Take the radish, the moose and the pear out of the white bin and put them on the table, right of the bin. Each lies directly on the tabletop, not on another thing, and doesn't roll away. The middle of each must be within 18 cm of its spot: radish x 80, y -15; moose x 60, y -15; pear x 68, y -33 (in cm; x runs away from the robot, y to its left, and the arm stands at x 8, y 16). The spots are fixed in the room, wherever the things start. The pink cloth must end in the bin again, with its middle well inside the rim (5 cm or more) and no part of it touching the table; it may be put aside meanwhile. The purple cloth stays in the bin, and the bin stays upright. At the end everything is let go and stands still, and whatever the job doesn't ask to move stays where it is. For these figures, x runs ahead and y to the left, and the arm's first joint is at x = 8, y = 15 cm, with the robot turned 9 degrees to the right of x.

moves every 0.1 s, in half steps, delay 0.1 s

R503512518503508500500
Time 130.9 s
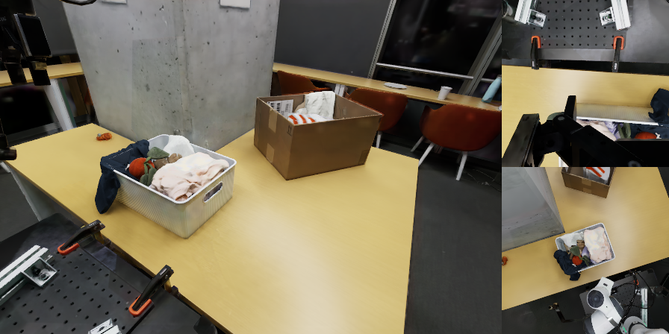C533 R401540362508598481414516548088e372459259

R507526536503516500500
R512552574508532499500
R518572605508544499500
R524590633510554500500
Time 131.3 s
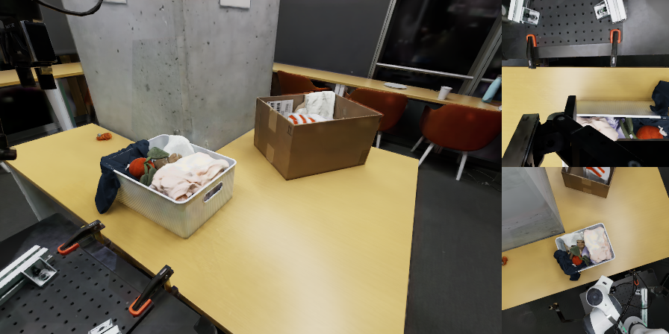C533 R402545368507598484420515558088e375458265

R527598648512560502500
R529600658512562502500
R531600662513564500500
R532600663511564499500
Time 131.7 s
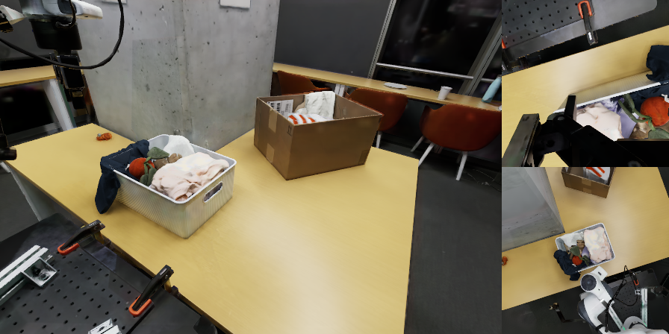C533 R404558385503599488438511577088e382457280

R532598663511564499500
R531596655514566499500
R528594646514570499500
R525602634511558499500
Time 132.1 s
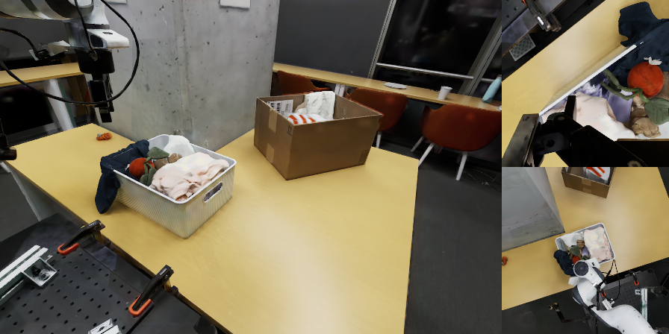C533 R408573407500600495466505594088e394462300

R524610625510544498500
R521614607507526498500
R520616593504514498500
R514600571501506498500
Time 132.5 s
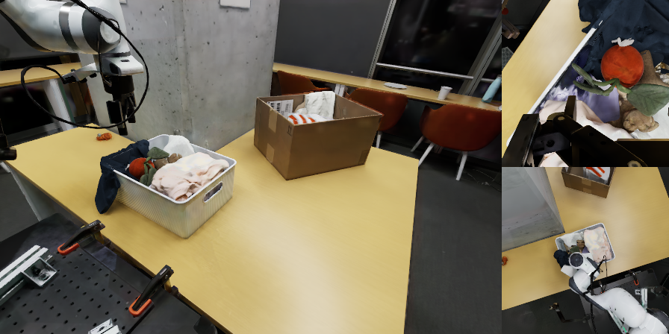C533 R410589422499600499486501599088e402470315

R514582555
R511548540
R511520527
R510502519502502494500
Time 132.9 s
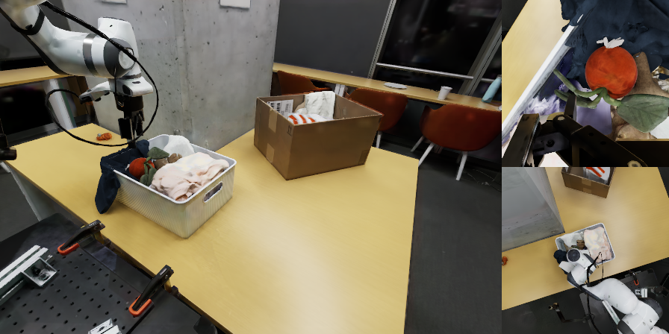C533 R411602428498600498488501599088e406478325

R510492513502502494500
R510492510502502494500
R509494508502502494500
R507496503
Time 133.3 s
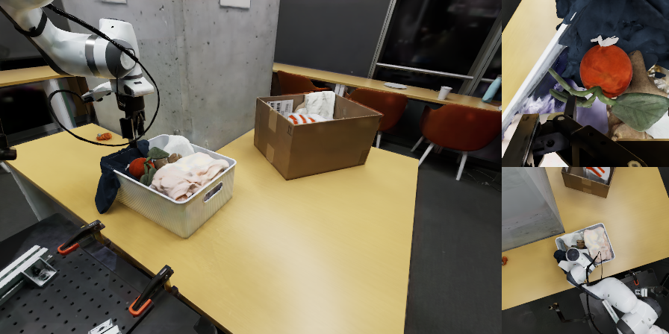C533 R411602430499600499488501599088e407479326

R504498501
hold
hold
hold
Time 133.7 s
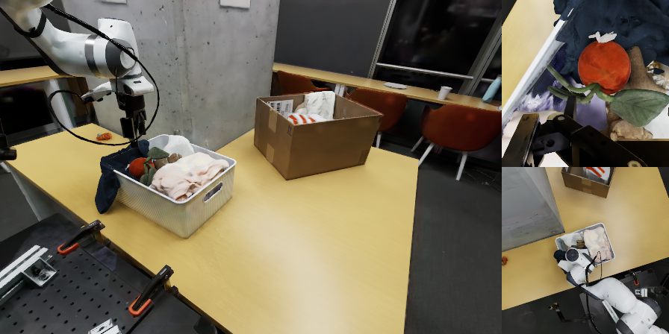C533 R412602430500600500489500599088e406479326

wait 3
R496528492500498500500
R493556484500496500500
R489596478500494500500
R486628476499492502500
R488628480499494502500
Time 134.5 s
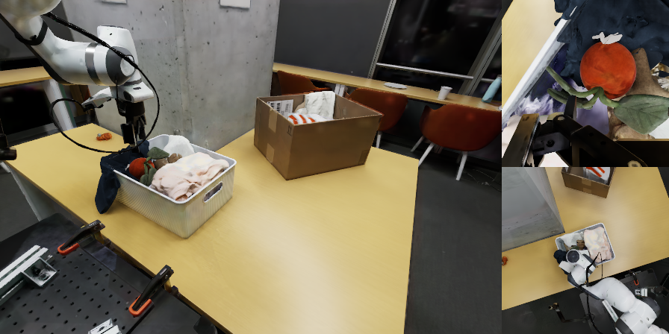C533 R412608429501600500487500599088e406481327

R492616488
R495590496
R496568502
R498542506
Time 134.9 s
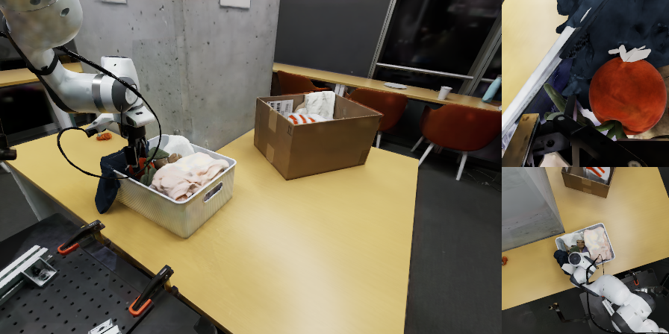C533 R411624426501600500485500599088e408487333

R499524507
R499514507
R499510507
R499510507
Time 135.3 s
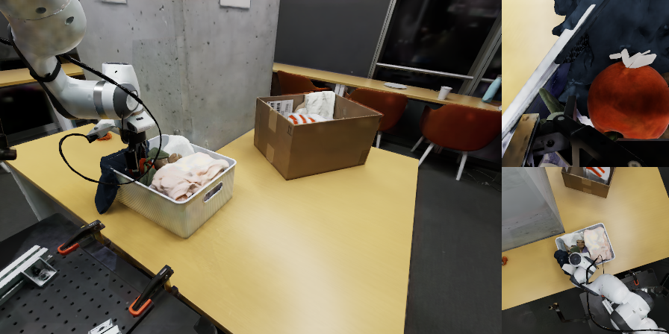C533 R410627426501600500484500599088e408488334

R501510506
R501508506
R500506503
hold
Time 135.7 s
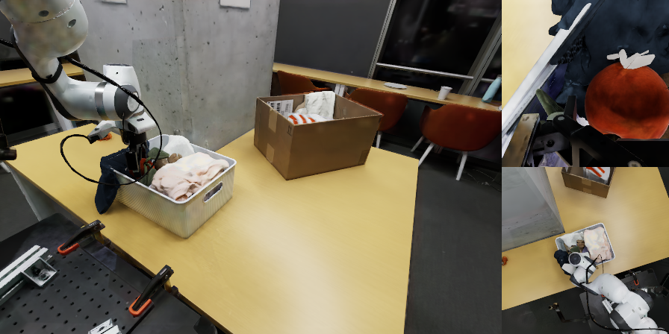C533 R410628427500600500485500599088e408489335

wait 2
R500496497
R500496497
R500496497
R500496497
R500496497
R500496497
R500496497498500499460
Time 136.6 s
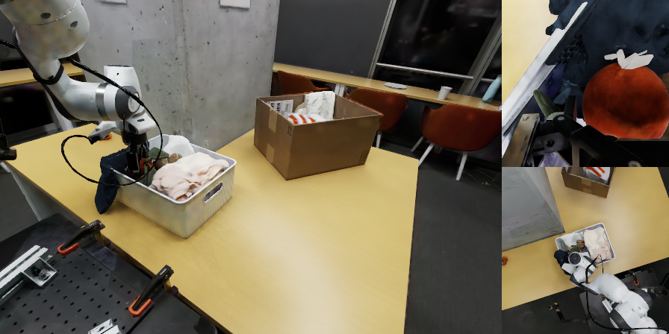C533 R410629427500600500485500599088e408490335

R500496497498500499460
R500496497498500499460
R501498496497500500460
R501500496497500500460
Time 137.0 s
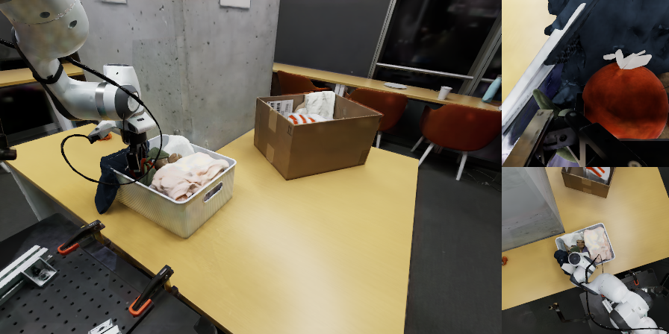C533 R410628427501600500485500599073e408490335

R501500496499500502460
R501500496500500500460
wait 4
R500484497
R498470499
R496434499
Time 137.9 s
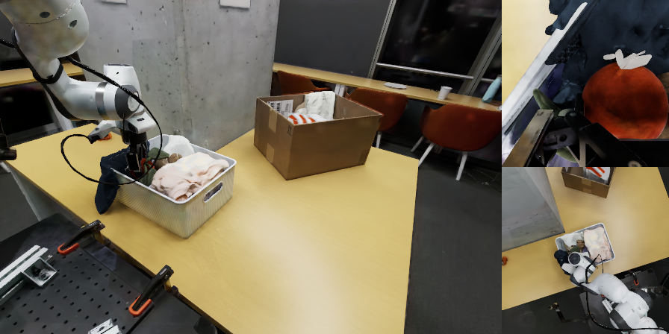C533 R411628427501600500485500599073e408489335

R493402499
R486360501
R482330500
R498318493
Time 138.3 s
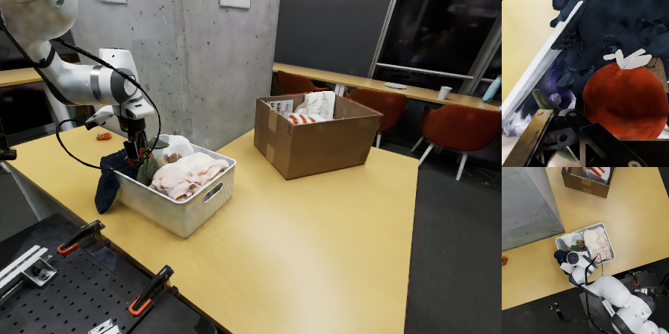C533 R411615428503600499485501599073e406484330

R520318488501498506490
R565360478497480503490
R598402474496460502490
R631456472494448501490
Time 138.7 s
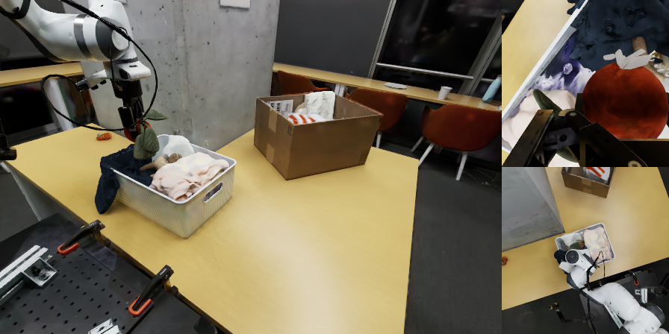C533 R416590426505600499482502598073e403474320

R650494475494444501490
R663514478494442498490
R670520478494442495490
R672520485494440495490
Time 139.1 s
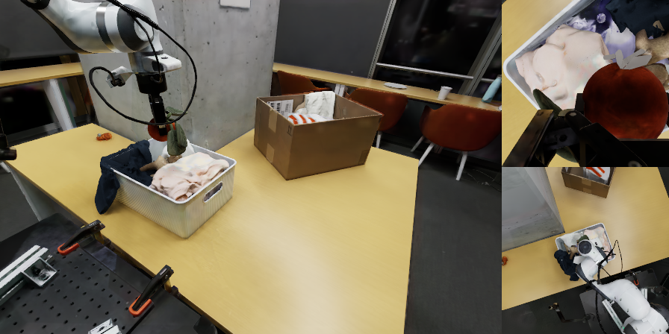C533 R439586419508600496458507590073e408472316

R674522489495440493490
R674522492497440495490
R677522495497440495490
R677522497498440493490
